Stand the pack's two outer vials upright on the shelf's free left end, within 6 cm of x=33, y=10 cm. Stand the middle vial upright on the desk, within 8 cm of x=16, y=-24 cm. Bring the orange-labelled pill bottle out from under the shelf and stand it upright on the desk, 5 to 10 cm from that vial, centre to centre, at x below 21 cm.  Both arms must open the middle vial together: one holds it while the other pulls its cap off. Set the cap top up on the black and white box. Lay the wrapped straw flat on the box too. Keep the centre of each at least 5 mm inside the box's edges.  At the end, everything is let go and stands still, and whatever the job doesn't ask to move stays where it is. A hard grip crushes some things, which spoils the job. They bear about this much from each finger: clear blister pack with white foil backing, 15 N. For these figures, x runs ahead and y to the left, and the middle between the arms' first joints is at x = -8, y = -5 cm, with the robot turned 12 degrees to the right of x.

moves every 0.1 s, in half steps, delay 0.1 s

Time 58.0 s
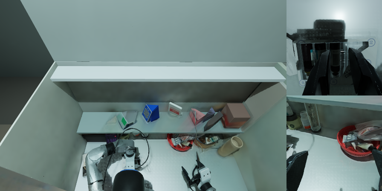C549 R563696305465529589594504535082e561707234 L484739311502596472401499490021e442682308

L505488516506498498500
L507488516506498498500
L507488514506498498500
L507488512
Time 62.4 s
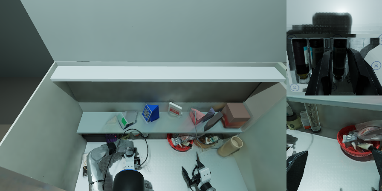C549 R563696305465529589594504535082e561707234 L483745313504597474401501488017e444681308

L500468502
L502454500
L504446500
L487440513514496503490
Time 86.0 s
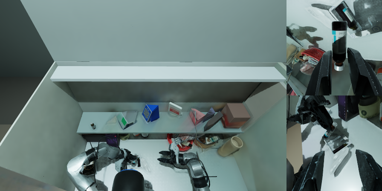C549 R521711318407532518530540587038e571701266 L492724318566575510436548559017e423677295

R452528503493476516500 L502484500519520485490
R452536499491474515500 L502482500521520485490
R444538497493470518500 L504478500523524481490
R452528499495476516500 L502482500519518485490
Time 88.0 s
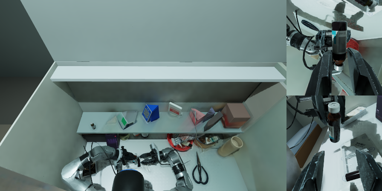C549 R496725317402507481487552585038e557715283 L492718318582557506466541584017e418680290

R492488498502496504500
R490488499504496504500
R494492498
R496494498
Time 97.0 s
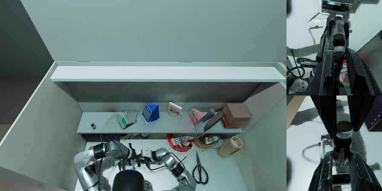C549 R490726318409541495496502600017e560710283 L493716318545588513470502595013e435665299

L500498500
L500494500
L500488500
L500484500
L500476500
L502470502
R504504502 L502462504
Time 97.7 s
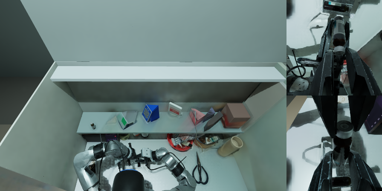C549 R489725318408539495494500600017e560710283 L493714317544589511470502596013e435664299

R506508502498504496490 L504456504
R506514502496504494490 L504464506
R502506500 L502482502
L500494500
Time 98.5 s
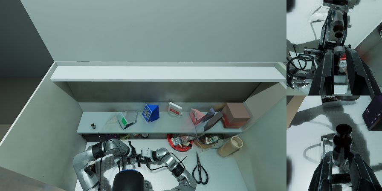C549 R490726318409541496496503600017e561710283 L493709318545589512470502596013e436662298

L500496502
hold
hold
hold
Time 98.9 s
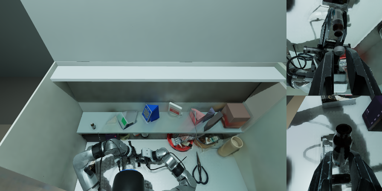C549 R490726318409541496496502600017e560710283 L493708318545588513470502595013e435661297

hold
L480504497498484504490
L462510496496470508490
L447518493493460510490
L446524495491458511490
R525508515500516500490 L444526501491458509490
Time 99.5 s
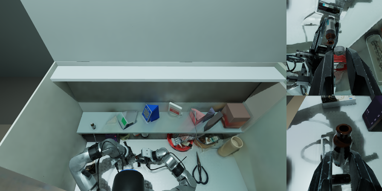C549 R490726318409541496496502600017e561710282 L485709319537590522450499587013e432660294

R552516527500532500490 L442528506491458509490
R572518538500544500490 L442528508493458508490
R575512540502544500490 L442526506494458508490
R550502529502528502490 L462520500494472506490
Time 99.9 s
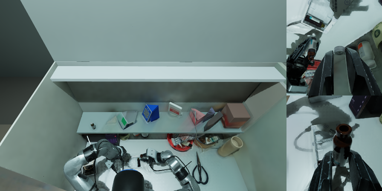C549 R500730323410542515518503598017e564710276 L475713321526592528430498571013e428660290

R550502527502528500490 L462520500494472506490
R564510532502536500490 L454522503496466506490
R553512523500530498490 L466518500496472504490
R556506527502530500490 L464520500496472504490
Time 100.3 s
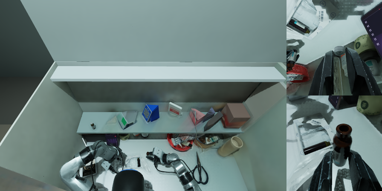C549 R509731327414542531535503594017e567710269 L467715322518593532418497557013e425661287

R566510528502536498490 L456522501496466504490
R555510523500530498490 L464518498496474502490
R557508523502530498490 L464518496496472504490
R570510526502536498490 L454520499498466504490
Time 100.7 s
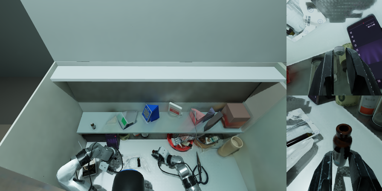C549 R518733331421541546551502586017e567709265 L461717323510593535409495542013e422662284

R557510519500530498490 L466516496498474502490
R555510521500530500490e495510478 L462518494498472502490
R563516520500534500490e493514478 L453522493498466502490
R565538518500532496490 L439526490502458500490e470534470
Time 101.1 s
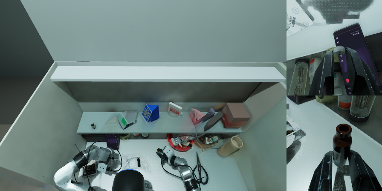C549 R528735335431540560567503574017e567711261 L453719324503592538403494522013e419665281

R553550515500524494490 L437528486502458500490e470538464
R531538508500514496490 L437524484506460500490
R516526499498506496490 L437520486512462499490
R508512494 L435526486510462499490
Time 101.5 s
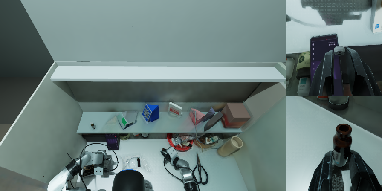C549 R534740337438540567574501567017e565713259 L441723322494591541400496494013e413671272

R506510494 L435530486508462500490
R506510494 L435530488504460502490
R504508494 L437530490504460502490
R504508496 L459524492500474502490
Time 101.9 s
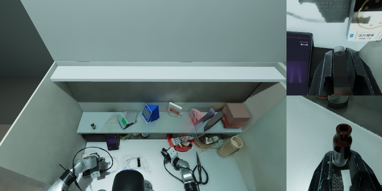C549 R534740337439541567574501567017e565713259 L429727320484589544405499469013e411675264

R502504498 L466524494500480502490
R502502498 L468526494500480502490
L466528494500478500490
L480520495500488500490
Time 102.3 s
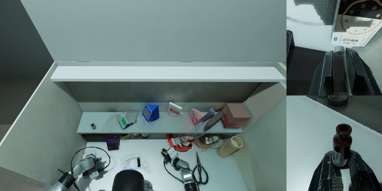C549 R535741336439542567574502567017e565713259 L423730320478588543410499456013e411677262

L490522497498494500490
L494524494
L496526494496498502490
L496524496498498502490
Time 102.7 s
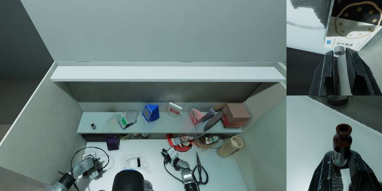C549 R535741336439542567574501567017e565713259 L421733320477588542412500452013e411677262

L498524496
L500522496498500500490
L500522494
L502518494496500500490
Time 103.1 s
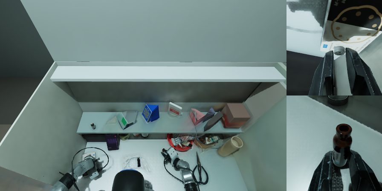C549 R535741336439542567574501567017e565713259 L420736320476587542413500450013e411677262

L504514494
L506510496
L506510494
L506508494
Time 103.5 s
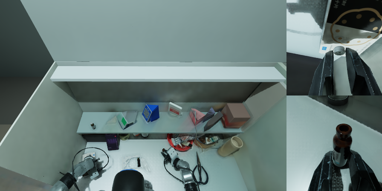C549 R535741336439542567574501567017e565713259 L419736320476587542414500449013e411677263

L506508494
L504506496
L502504496
hold
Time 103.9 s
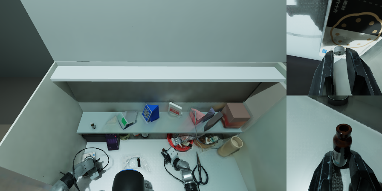C549 R535741336439542567574501567017e565713259 L420737319476588541414499450013e411677263

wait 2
R500502500 L500504500
R500506500 L500506500
R500510500 L500508500
R500514500 L500508502
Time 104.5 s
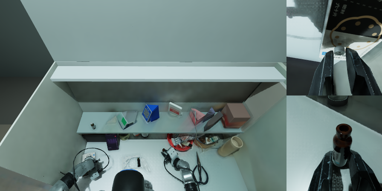C549 R535741337439541568575501567017e565713259 L420738319476588540413499450013e411677264

R498514500 L500508502
R498512500 L500508502
R496512500 L500508502
R496510500 L500508500
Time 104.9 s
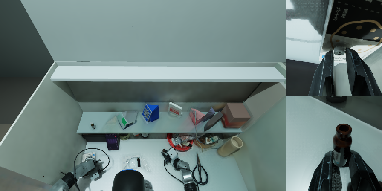C549 R535743336440542568575501566017e565714259 L420740319476588540413499450013e411677264

R496512500 L500506500
R496514498 L500506502
R500500500500500500490 L500500500
R500500500 L500500500
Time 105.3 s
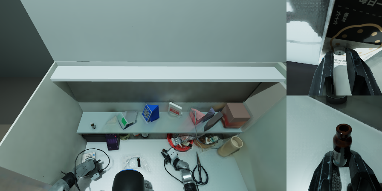C549 R535743337439540568575500567017e564714259 L420741319475588540413499450013e411677265

hold
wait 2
L500502500
L500506500
L500508500
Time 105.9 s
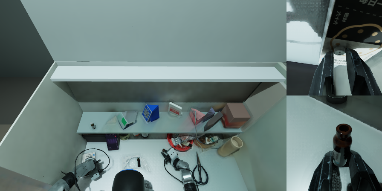C549 R535743337439541568575500567017e564714259 L420741319476588541413499450013e411677265

L500510500
L500500500
L500500500
L500500498
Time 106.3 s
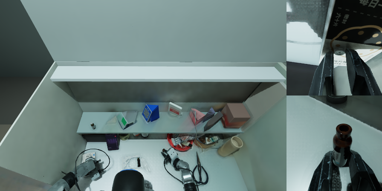C549 R535743337439541568575500567017e564714259 L420741319476588541413499450013e411677265

hold
hold
R500502500500500500524 L500500498500498500514
R500500500502500500524 L500500498500498500509
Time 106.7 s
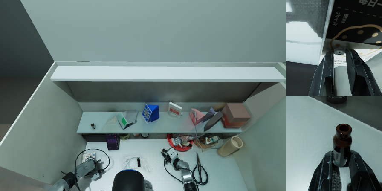C549 R535743337439541568575501566024e564714259 L420741319476588541413499451015e411677265

R500500500502500500516 L500500498500498500506
hold
hold
hold
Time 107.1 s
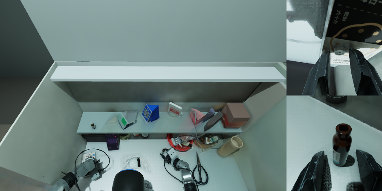C549 R535743337439541568575500567039e564714259 L420741320475588542413499450021e411677265

hold
R504498496 L500498498
R506496492 L500494498
R513490485 L502482500
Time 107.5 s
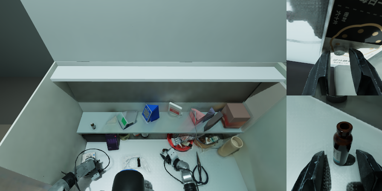C549 R535744336440542568575501566039e565714258 L420741319475588541414499450021e411677264

R519480483 L502472502
R525474476 L502460506
R528472472 L502452506
R514454473510504507500 L532460500500506500500
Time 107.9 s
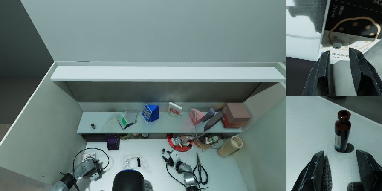C549 R540742331440542568575501566039e566712253 L420736318475588540414499450021e411677263

R497438476517508511500 L558472492496510500500
R485426479523510515500 L579480487494514500500
R487444489517506511500 L556484493498510500500
R486442493517508511500 L556488501494506500500
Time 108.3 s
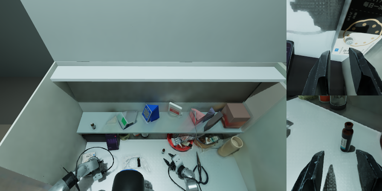C549 R539733326440532574578500563039e565709245 L430732316477590538410496456021e412675267

R481438489519510513500 L564490506490506503500
R475430483521510515500 L583492509488508505500
R475428483521510515500 L581494507486506503500
R473426484519510515500 L581496509486504501500e545488587
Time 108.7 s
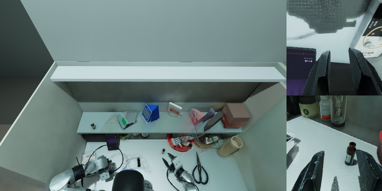C549 R535723324443520580582500558039e563709240 L443732316476592531408489463021e416671280

R473428484519512515500 L579498509484504499500e551494579
R481452489513508511500 L553494513494500496500
R490478495506502506500 L555492511496504492500
R498494498 L564496504493508488500
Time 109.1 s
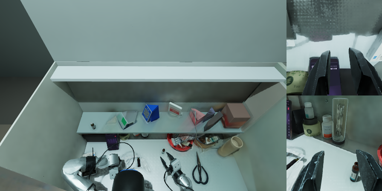C549 R532714322447509584584500554039e561709236 L454733316477595523407485468021e424670293

L584500501489514485500
L582500497489512481500
L574500495491510481500
L564500496493510482500
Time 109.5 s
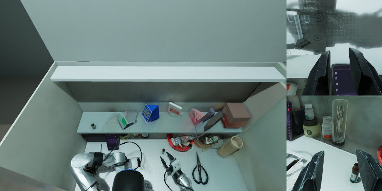C549 R532714322447509584584500553039e561709236 L468734313487598515403490478021e430670299

L552498497495508486500e527492514
L536496502499506490500e518488507
L526500502500504492500
L522506505500502492500
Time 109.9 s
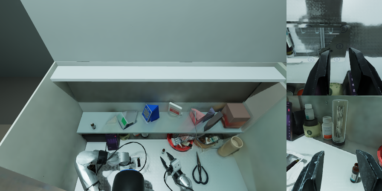C549 R532714322447509584584500553039e561709236 L474735312493599512402495483021e434670302

L522508505500502492500
L518506505502502494500
Re508488500 L518504505502502494500
Re508488502 L516504507504502496500
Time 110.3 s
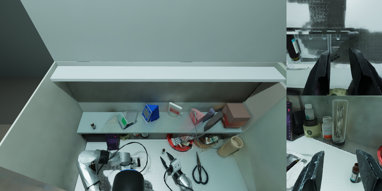C549 R532713322447509584584500554039e561708236 L477737311496600509401498485021e436671303

L517504509504502496500
L517502509504502496500
L511500511504500496500
L507496512506500496500
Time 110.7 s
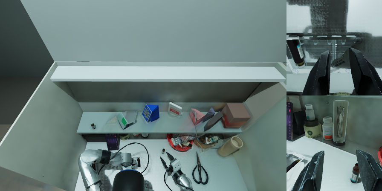C549 R532713322446509584584501554039e562707236 L479739310498600507401499486021e437672304

L507494512506500498500
L505494512506500498500
L505494510
L505494510
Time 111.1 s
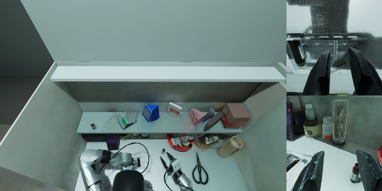C549 R532713322446509584584500554039e562707236 L479739310498600508401499486021e437672304

L505494510
L502494508
L502496506
hold
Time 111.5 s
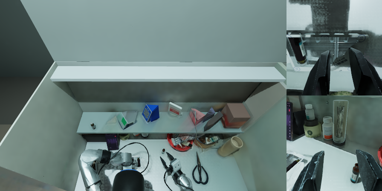C549 R532713322446509584584500554039e562707236 L480738311499600510401500485021e437672304

hold
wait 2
L500506500500502500495
L502512500500502500495
L500514500
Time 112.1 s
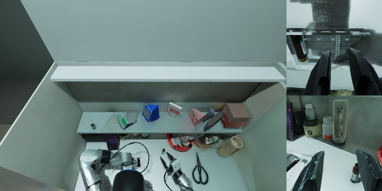C549 R532713322446509584584500554039e562707236 L480738312500599511401501486017e437672304

L498518498
L498520498
L498520496
L498520496
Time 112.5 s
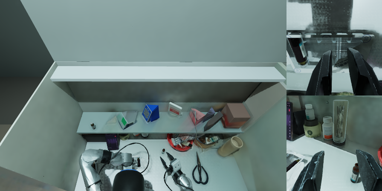C549 R532713322446509584584500554039e562707236 L480741312500599511401501486017e438674305

L498520496
L498518496
L498516498
L498516496
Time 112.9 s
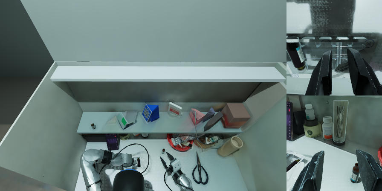C549 R532713322446509584584500554039e562707236 L480743312500599511401501486017e438675305

L498516496
L498514496
L498512496
L498512496
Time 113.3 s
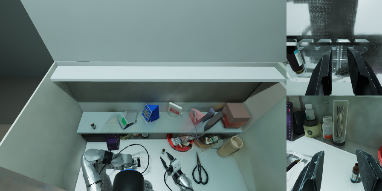C549 R532713322446509584584500554039e562707236 L480745312500599511401501486017e439676306

L498510496
L498510496
L498508494
L498508494
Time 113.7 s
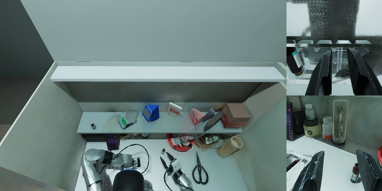C549 R532713322446509584584500554039e562707236 L480746312500599511401501486017e439677306

L498506494
L498506494
L500504494
L498506494
L498504494
L500500500500500500500
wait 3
L500500500500500500483
L500500498500500500483
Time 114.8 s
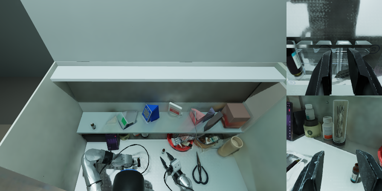C549 R532713322446509584584500554039e562707236 L480746312499599511401501486006e439677306

L502500498500500500495
L500500500500500500495
L500500500500500500495
L500496500
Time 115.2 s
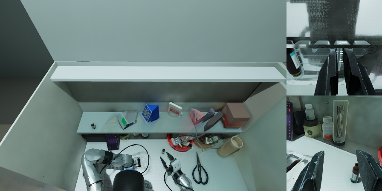C549 R532713322446509584584500554039e562707236 L480746312499599511401501486006e439677306

L500492500
L508486502
L516480503
L524480503492500498495
L526482504484498497495
L524482503480498495495
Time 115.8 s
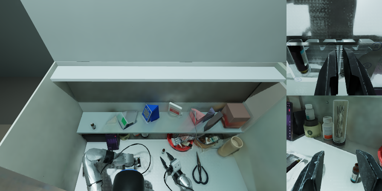C549 R532713322446509584584500554039e562707236 L484744312500600507401501487006e441676306

L520480501478500495495
L514478493484500497495
L509474487492500498495
L503462486
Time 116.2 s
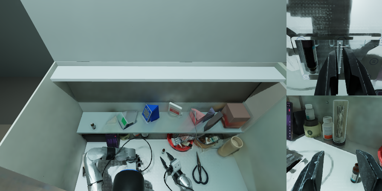C549 R532713322446509584584500554039e562707236 L486741312501600497401501486006e441675307

L499452490
L468464494500486504495
L440480498500474508495
L442492500501474510495
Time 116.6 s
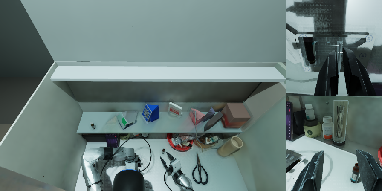C549 R532713322446509584584500554039e562707236 L481735311500600498402499479006e438672304

L438494498501474512495
L430494498501472512495
L438494498501474510495
L438496496503474510495
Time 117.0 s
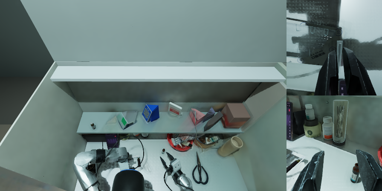C549 R532713322446509584584500554039e562707236 L469735311494600498407493463006e430671299

L430494494505472510495
L434494496505474510495
L433496492506476506495
L427496490508474504495
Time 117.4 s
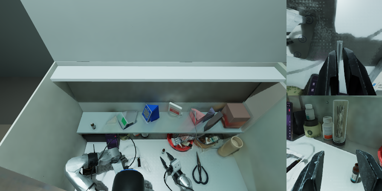C549 R532713322446509584584500554039e562707236 L458734310490599499415491448006e422671291

L427496488508474504495
L429498484508480502495
L427498482510480499495
L423498481510480497495
